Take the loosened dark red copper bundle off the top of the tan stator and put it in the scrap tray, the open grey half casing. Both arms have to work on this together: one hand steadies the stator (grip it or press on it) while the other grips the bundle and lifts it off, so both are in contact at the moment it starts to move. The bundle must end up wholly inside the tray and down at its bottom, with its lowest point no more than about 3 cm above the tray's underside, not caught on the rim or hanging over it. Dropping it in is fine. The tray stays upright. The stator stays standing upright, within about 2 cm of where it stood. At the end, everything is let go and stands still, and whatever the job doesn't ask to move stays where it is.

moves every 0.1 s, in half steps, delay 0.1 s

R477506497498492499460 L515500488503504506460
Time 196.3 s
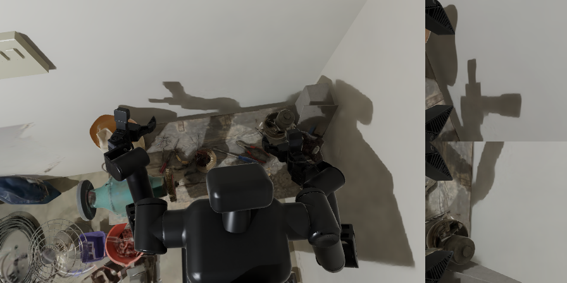C571 R565781356485559579598500519103e603764236 L425780378519558580597499478104e442775260

R455510492496482498460 L531500476507508513460
R436514489495476497460 L546506463509512516460
R429516489495474497460e545488544 L549508458509512516460e505496410
R429514489496474500467e547486548 L548510455508512515460e492490408
R435516491495474497478 L547510454508514520460
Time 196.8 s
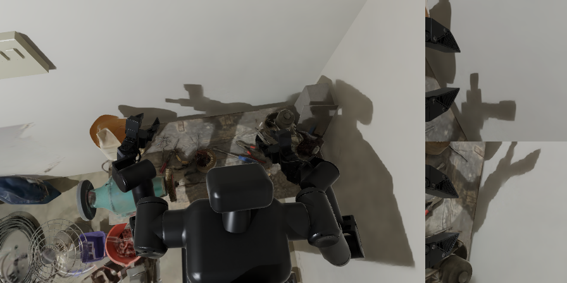C571 R552783354473562574594500535051e608763242 L433779372518553583595513471052e445775247

R427516489495472497489 L551510455509514518465
R429512489496474498500e525494560 L548512455508512515479
R430514490496474498500e527492564 L548512455507512517490e473466414
R430516490495472497500 L551510455509512518500e458456412
R433514490495474497500 L549510454508516520500
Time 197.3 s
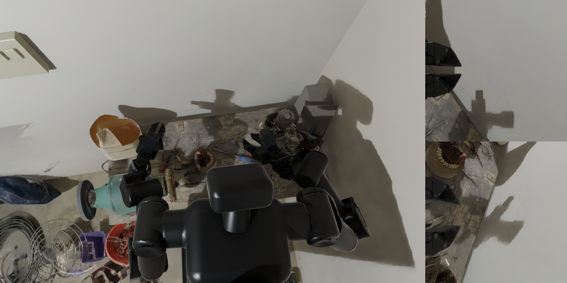C571 R535788350458566563583500555034e614761256 L445779363519547586588531464011e444770227

R432514491495474497500 L553518451507516517500
R428516491495472497500e509488577 L556520450508514520500
R439512495496476498500e513484570 L551520455507512517500e466450444
R454516498497476496500 L551526455508512515500e458448451
R450518496496474498500 L555532452509516518500
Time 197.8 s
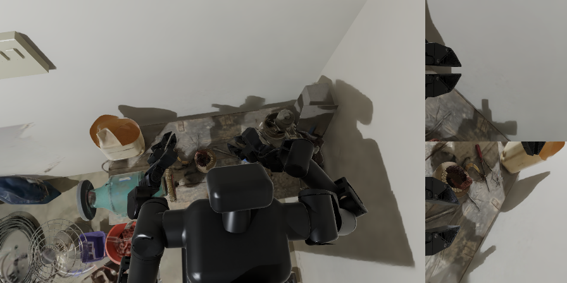C571 R518792348447569548569502573034e614761272 L457781353521542588576549459011e438759211

R451516499496476498500 L556540450505514516500
R455518499496476498500 L552542453505512516500
R457518500495474497500e498476564 L554542454506512514500
R460520499496474495500e498474564 L554546454506514514500
R461520505497476496500 L553546456507514517500
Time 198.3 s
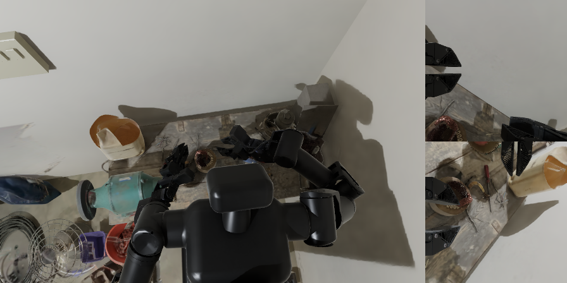C571 R506796346438572532550505586034e612757286 L469789343524538589563564456011e433750203

R461522502496476498500 L553546456507512517500
R461522502495476497500 L553544456506512514500
R461524502495474497500 L554548458506512514500
R458526503496474498500 L552550462508512515500
R463526501497478496500 L547546466507512513500
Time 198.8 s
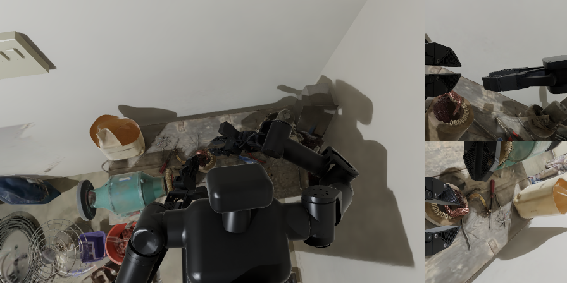C571 R496802346434574514530509595034e609753299 L482799333528535590547576456011e431747201

R476518499499486497500 L531528480504508509500
R479520500498488499500 L523526490503506506500
R481528501498488499500 L522526493505504507500
R481528501498488499500 L519528494503504506500
R485522499498490499500 L517522498503504504500
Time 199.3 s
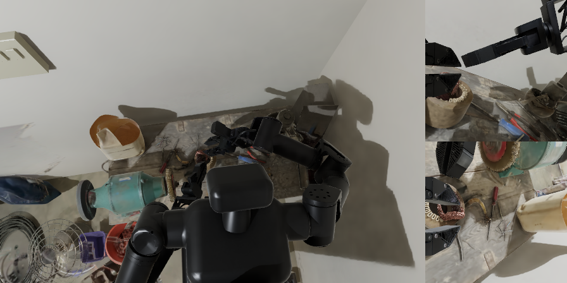C571 R490808346434575504517510598034e604751305 L489807328530533589538582457011e432749202

R487518500498494499500 L514518499503504504500
R489514499498494499500 L513514498503504504500
R489512499 L510510498
R491512500500496500500 L510510498503502504500
R490512497498494499500 L510510498
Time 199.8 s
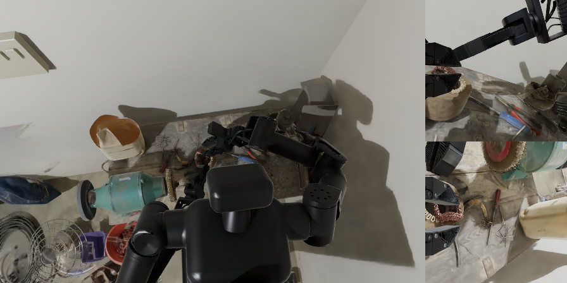C571 R488812346434575499512511599034e601751308 L491811328532533589534584457011e433751204

R492512498498494499500 L510512498502502501500
R493506501 L504508500
R497504501 L503502499
hold
hold
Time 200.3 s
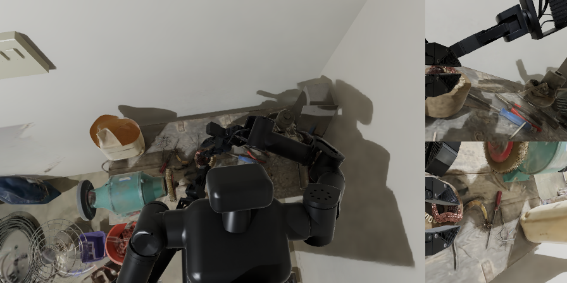C571 R487814346435576497510512599034e600750308 L492813327532532589533584458011e433752204

hold
R498504499 L504504502
R500510500 L504510502
R500514500 L504514502501498503500
R501516498501498498500 L504514502
R499514497 L504514502
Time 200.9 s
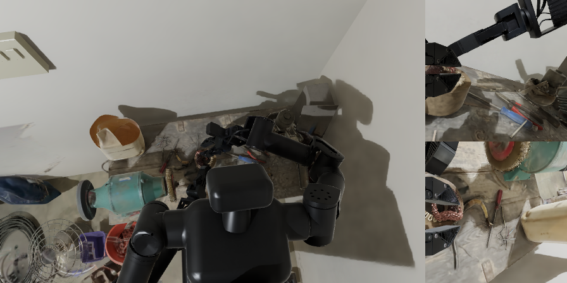C571 R486816346435576497509512599034e599751308 L493815328532532589532585458011e434752205

R499514497 L501514503
R500512500 L501512503
R501514498 L502512501
R499514497 L502514501
R500512496 L502512501
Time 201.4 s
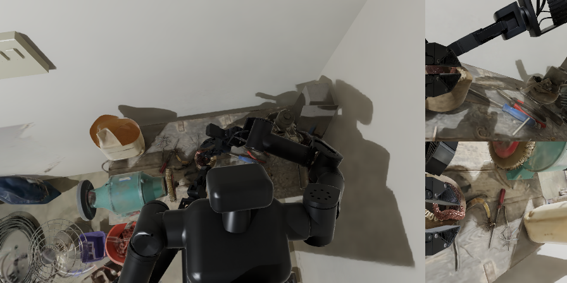C571 R486819346435576497509511599034e599751308 L493818328531532590532585459011e435754206

R500514496 L501512503
R499516497 L502512501
R499512497 L500510500
R499508497 L500508500
R501508498 L499508502
